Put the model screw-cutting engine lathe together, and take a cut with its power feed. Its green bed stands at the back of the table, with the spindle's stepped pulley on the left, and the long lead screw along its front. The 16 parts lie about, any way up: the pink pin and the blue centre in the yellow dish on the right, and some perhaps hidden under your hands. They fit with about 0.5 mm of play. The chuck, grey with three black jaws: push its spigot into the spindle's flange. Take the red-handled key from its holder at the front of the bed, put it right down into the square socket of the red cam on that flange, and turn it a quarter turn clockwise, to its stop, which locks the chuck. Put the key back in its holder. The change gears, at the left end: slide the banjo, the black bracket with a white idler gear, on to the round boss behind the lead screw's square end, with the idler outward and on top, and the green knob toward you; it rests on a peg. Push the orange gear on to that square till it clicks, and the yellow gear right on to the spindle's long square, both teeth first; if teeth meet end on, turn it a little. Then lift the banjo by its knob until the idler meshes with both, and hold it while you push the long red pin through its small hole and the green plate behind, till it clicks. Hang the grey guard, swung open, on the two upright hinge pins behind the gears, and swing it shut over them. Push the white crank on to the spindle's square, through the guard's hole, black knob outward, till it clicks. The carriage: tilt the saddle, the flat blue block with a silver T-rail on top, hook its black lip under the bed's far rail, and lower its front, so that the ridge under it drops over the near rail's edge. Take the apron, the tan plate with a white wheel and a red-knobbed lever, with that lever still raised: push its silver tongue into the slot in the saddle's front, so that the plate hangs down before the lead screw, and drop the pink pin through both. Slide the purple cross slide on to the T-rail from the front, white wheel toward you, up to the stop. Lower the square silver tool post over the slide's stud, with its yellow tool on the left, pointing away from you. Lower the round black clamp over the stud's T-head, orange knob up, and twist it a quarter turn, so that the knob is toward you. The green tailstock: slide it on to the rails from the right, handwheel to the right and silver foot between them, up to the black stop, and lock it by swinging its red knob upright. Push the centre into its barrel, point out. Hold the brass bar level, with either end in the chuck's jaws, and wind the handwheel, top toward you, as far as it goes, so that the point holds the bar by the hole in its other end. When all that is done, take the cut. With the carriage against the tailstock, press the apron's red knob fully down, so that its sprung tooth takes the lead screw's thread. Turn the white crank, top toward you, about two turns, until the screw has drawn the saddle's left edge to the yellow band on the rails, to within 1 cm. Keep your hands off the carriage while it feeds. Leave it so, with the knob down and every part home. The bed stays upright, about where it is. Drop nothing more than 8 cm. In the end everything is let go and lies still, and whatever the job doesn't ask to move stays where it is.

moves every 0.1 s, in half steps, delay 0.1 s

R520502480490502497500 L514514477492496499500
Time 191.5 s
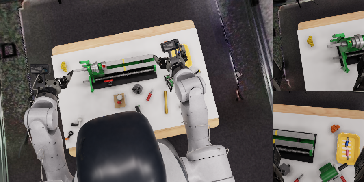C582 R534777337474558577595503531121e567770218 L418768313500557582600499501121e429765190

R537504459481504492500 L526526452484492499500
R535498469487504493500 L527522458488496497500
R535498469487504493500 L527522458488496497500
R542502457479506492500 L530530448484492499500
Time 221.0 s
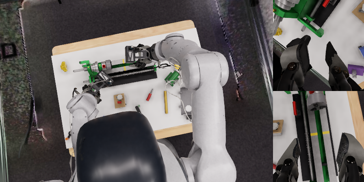C582 R493792331426567500498498600061e549681291 L454795296503590542569529434021e452764195

R499494512470520500500
R499494512470518502500e520516506
R501494512468518501500e522520506
R501492516468520501500
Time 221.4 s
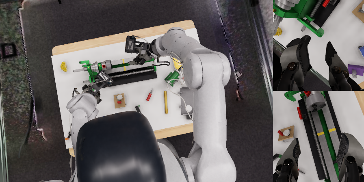C582 R493791333426567494512522597061e551684292 L454795296503590542569529434021e452764195

R499494514470520502500
R501496512470518502500
R503498508468518499500e524524504
R503498510468518497500e546530504
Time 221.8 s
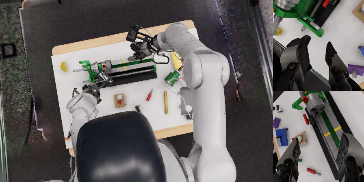C582 R494790335424565489526545586061e552688293 L454795296503590542569529434021e452764195

R499490514468520503500
R499490516470522504500
R501496512470520502500
R501494510468518501500e538540499
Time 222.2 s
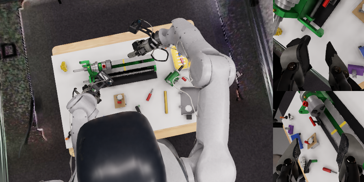C582 R494788337423562485537563568061e558694293 L454795296503590543569529434021e452764195

R501494512468518501500e540544497
R499488516467522505500
R499492514468522503500
R501494512468520501500
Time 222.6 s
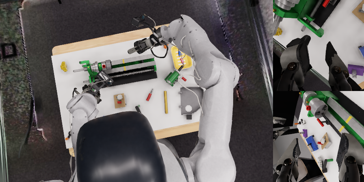C582 R495787339420558481545577545061e564701293 L454795296503590543569529434021e452764195

R501492512468520501500
R501492512468520501500
R501494512468520503500
R499494512468520503500
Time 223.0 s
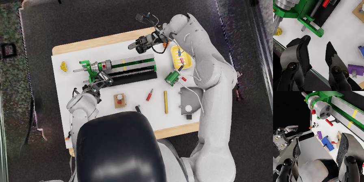C582 R495786341417553480550585517061e564707293 L454795296503590543569529434021e452764195

R501496510468518501500
R501500508468516497500
R502504506468514495500
R502502506468514497500
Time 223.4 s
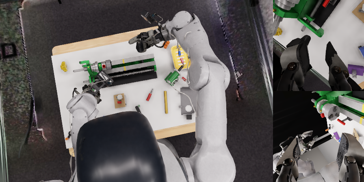C582 R496783344413546482548587488061e559710293 L454795296503590543569529434021e452764195

R502504502482506499500
R500506498494498500500
R496502500
R496500500
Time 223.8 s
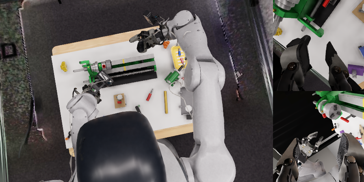C582 R496784344413546482549584477061e556710293 L454795296503590543569529434021e452764195

hold
hold
R498500500500500500500 L513498507502504498500e493502507
L550494526502518500500e476506530
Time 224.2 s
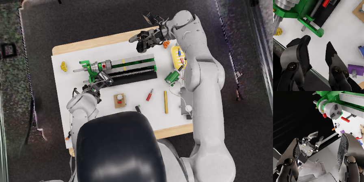C582 R496783344413545482549584477061e556710293 L455795297504590543569528434021e451765197

L589494543502536504500e451508562
L606502549499550508500e419504590
L589520537495552516500e385498609
L544542526488548529500e380480619
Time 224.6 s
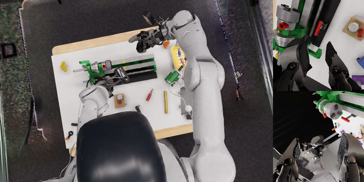C582 R496783344413545482549584477061e556710293 L473796304514590540549529418021e443764208

L490554519485538541500e411464611
L436554523488526545500e473470566
L437544515487516533500e506488527
L447528512490506521500e520504502
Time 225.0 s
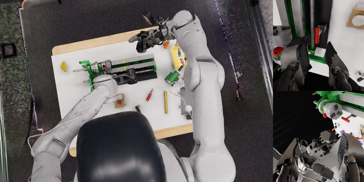C582 R495784344413546482549584477061e556710293 L472806307501596528521527406021e418755232

L473510508497502510500e536524479
L492502501e545536464
Le547538462
Le547538462
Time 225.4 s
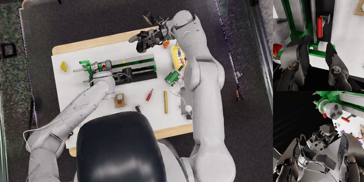C582 R495784344413546482549584477061e556710293 L467808308495597526517526405021e415751237

Le547538462
Le547538462
L500508500
L500512500
L500516500e487484515
L500516500e482478521
L494510505
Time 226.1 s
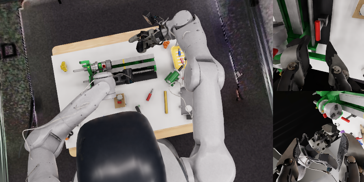C582 R495784344413546482549584477061e556710293 L468811308496597525518526405021e414750238

L496510506
L498514504
L498514504e491482517
L500514502e490480521
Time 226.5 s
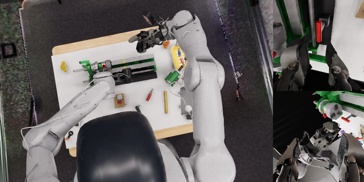C582 R495784344413546482549584477061e556710293 L467813309495597525518526405021e413749239

L494510505
L498512504
L498512504
L500514504e497486514
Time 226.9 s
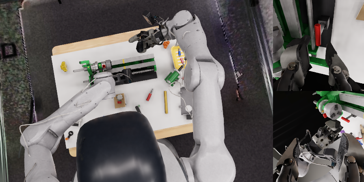C582 R495784344413546482549584477061e556710293 L467816309495597525517526405021e411746241

L500514504e497484518
L496508506
L496510504500498500500
L498514504
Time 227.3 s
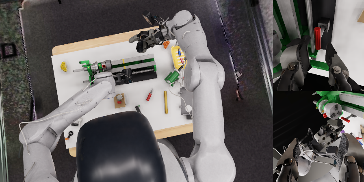C582 R495784344413546482549584477061e556710293 L467818310495597525518526405021e411745243

L500514504
L500512502e501488512
L500514502e499486514
L496512506
